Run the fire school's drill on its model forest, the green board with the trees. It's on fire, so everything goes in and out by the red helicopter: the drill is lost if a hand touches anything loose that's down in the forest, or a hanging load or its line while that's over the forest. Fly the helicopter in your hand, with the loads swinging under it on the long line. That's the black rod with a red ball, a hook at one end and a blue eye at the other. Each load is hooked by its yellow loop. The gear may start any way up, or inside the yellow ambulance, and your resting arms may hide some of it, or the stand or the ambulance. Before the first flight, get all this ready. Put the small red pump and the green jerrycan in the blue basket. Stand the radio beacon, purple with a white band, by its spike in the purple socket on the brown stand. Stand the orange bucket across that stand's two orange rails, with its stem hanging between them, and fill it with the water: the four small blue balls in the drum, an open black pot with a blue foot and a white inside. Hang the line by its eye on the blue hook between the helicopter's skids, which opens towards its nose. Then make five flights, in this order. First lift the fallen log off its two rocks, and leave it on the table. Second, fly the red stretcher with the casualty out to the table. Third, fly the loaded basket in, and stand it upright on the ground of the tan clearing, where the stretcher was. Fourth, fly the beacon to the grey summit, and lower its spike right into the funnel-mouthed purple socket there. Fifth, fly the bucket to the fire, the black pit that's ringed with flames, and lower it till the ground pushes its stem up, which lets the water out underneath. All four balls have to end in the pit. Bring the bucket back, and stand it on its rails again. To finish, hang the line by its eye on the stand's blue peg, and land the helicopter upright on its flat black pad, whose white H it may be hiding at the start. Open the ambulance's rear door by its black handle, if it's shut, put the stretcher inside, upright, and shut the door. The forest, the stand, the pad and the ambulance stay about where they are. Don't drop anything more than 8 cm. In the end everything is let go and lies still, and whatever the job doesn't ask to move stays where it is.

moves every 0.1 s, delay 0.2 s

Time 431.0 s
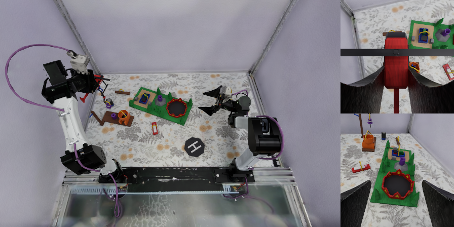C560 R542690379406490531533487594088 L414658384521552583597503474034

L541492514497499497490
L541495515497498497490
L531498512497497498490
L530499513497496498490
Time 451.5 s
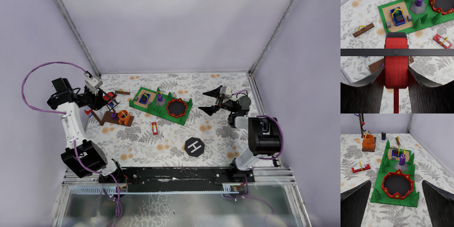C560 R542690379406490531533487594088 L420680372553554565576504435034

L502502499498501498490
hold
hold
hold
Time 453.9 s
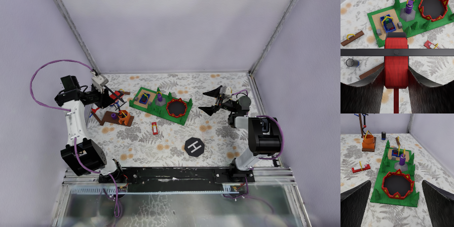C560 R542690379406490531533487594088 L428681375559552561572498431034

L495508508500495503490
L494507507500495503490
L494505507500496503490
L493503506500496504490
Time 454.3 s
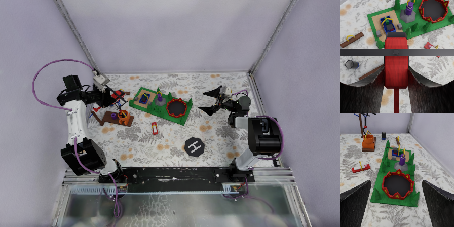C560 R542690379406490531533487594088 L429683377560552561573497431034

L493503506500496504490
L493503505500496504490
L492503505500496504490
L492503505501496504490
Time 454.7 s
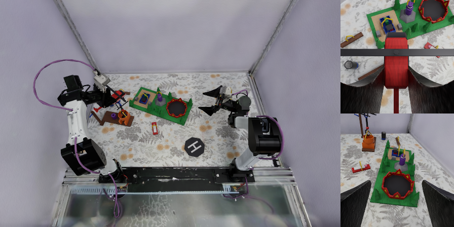C560 R542690379406490531533487594088 L430683377559552561573497431034

L492503505501496503490
L492503505501496503490
L492503505500496503490
L493503505500496503490
L493503505500496503490
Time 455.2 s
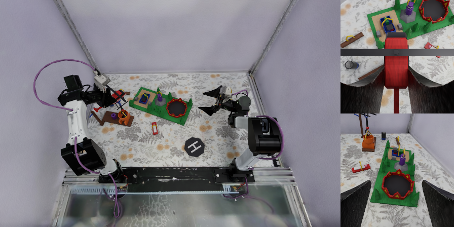C560 R542690379406490531533487594088 L429683377559552561573498432034

L493503505500496503490
L492503505500496503490
L492503505500496504490
L493503504500497503490
L494503504501497503490
L495502504501497503490
L495502504501497503490
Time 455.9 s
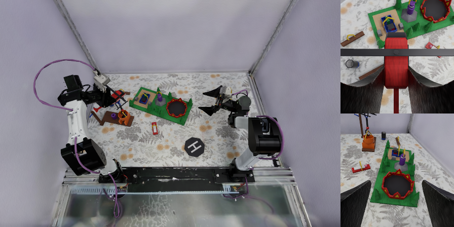C560 R542690379406490531533487594088 L429683377558553562574498432034

L495503503500498502490
L495503502500498502490
L495503502500498502490
L495503502500498502490
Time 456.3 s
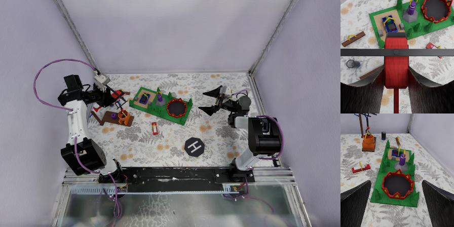C560 R542690379406490531533487594088 L429683378558553562574499433034

L495502502500498502490
L495503502500498502490
L495502502500498502490
L496502502
L496503502
L496502502
L496502502
L496502502
L496502502
L496502502
L496502502
L497502501
L498501501
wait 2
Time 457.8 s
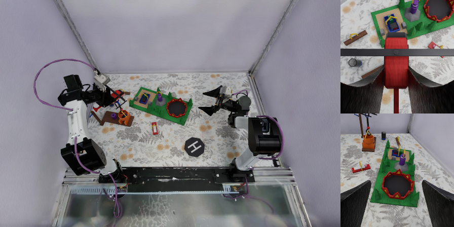C560 R542690379406490531533487594088 L428683378556554563575500433034

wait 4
L499500500
L500499500
L500497500
L500495499
L500492499
L500488499
L501484498
L501478498
L501474498
L501472497
L501472496
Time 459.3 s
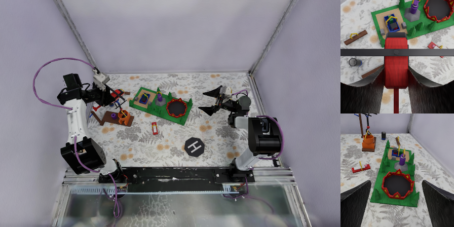C560 R542690379406490531533487594088 L428681378556554563575500434034

L501472495
L501472495
L501472495
L502472495
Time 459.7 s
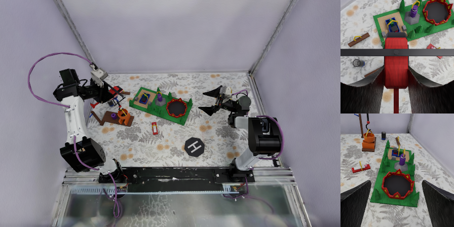C560 R542690379406490531533487594088 L427675379556554563575500434034

L502475495
L502477495
L502480494
L502482494
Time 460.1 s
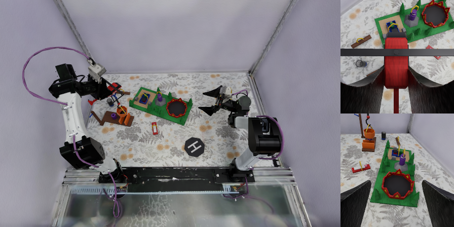C560 R542690379406490531533487594088 L427669379556554563575500434034

L501485495
L501487495
L501489496
L501489496
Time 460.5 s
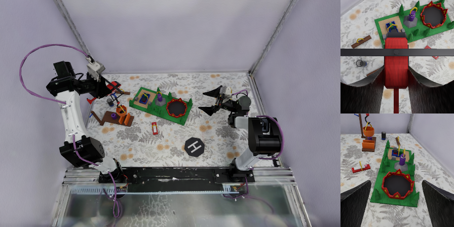C560 R542690379406490531533487594088 L428667379556555562575499434034

L501488496
L501488497
L500489497
L500489497
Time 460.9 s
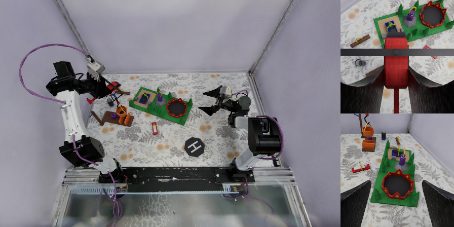C560 R542690379406490531533487594088 L428667378556555562575498434034

L500489497
L500489497
L500489497
L500489497
L500490498
L500494498
L500497498
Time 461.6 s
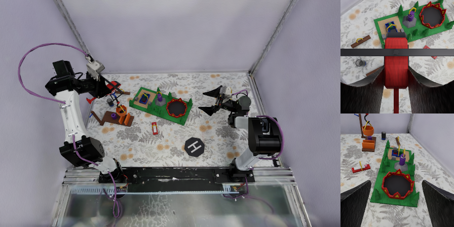C560 R542690379406490531533487594088 L428665378556554562575499434034

hold
hold
hold
hold
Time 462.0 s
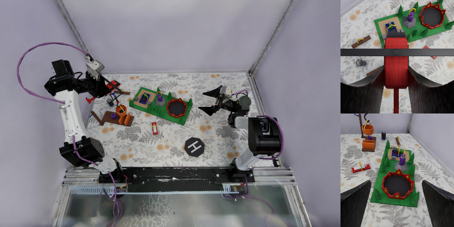C560 R542690379406490531533487594088 L428664378556555562575499434034

hold
hold
hold
hold
hold
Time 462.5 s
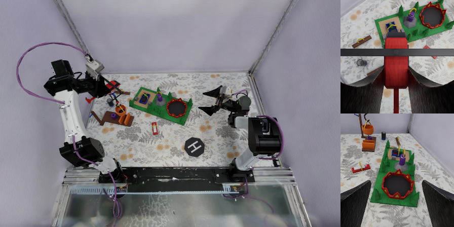C560 R542690379406490531533487594088 L428664378556554563575499434034

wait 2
L501498500
L503497500
L504496500
L507494501
L511493502
L518490503
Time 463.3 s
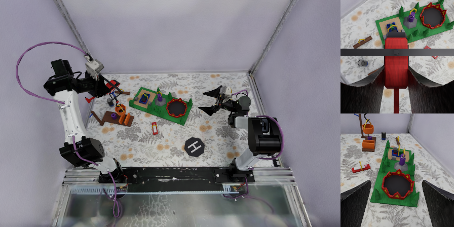C560 R542690379406490531533487594088 L428663378556554563575501434034

L523489504
L530486507499499499490
L533484509500497499490
L536483512500496499490
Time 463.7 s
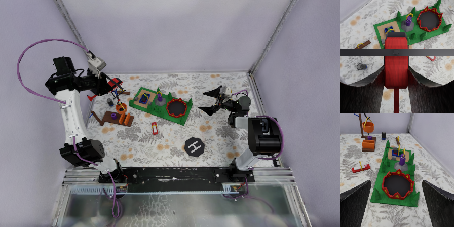C560 R542690379406490531533487594088 L434659378558553562573500432034

L538482514501495500490
L527483513502494500490
L528485516503494500490
L529488518502493500490
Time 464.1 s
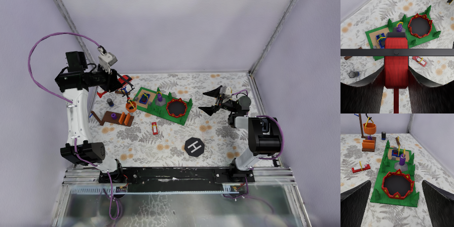C560 R542690379406490531533487594088 L447655379560553560571499430034

L528489519503493500490
L534489520503494500490
L534491522504493499490
L531492523504493500490
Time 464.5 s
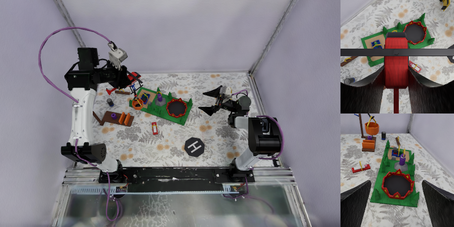C560 R542690379406490531533487594088 L458652380560553560572498430034

L535493524504494499490
L536493525505493499490
L533492524505493499490
L536494524505493499490
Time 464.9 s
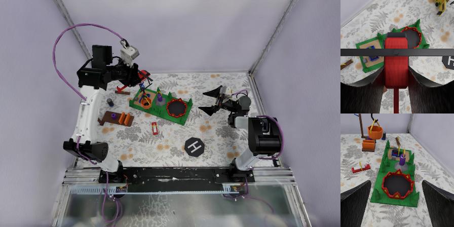C560 R542690379406490531533487594088 L469652383559554560572498431034

L537494525506492498490
L535494524507492498490
L538497523507493498490
L539497525507493497490
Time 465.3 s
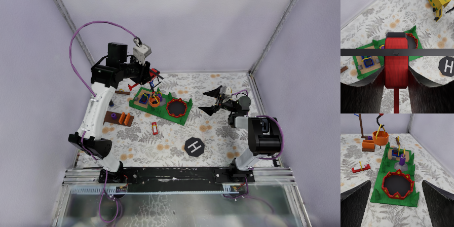C560 R542690379406490531533487594088 L481653386559555559572498431034

L534495525507493497490
L536498525507493497490
L537500524507493497490
L530497522508493497490
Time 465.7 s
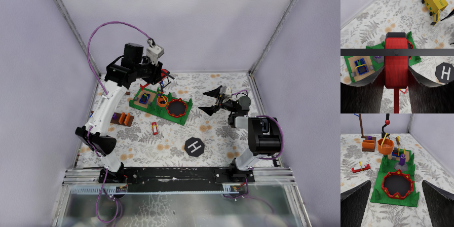C560 R542690379406490531533487594088 L492657389558555559572498431034

L532501521508493497490
L531504522507493497490
L530511521507493497490
L528520521505494498490
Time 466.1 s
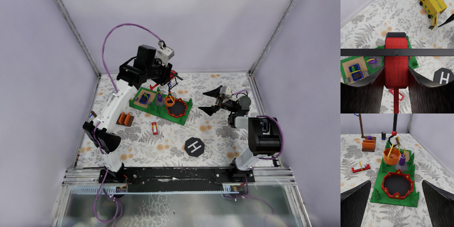C560 R542690379406490531533487594088 L501660391557555561573499432034

L523527519504494498490
L518532518503494499490
L513533517503494499490
L511531515503495499490
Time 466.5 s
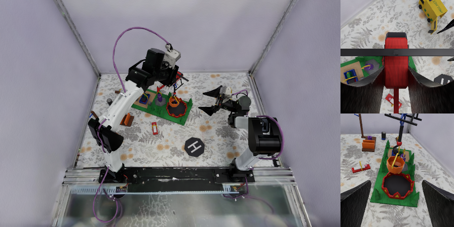C560 R542690379406490531533487594088 L507668393557556560573499432034

L509519514505495498490
L508514512506495498490
L508511511506496497490
L507509510506496497490
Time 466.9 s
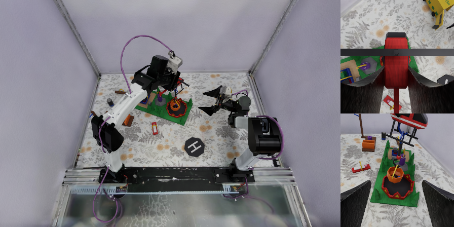C560 R542690379406490531533487594088 L508677394555558560574498433034

L505508509505496498490
L505504508506496497490
L505503508506496497490
L504505507505496498490
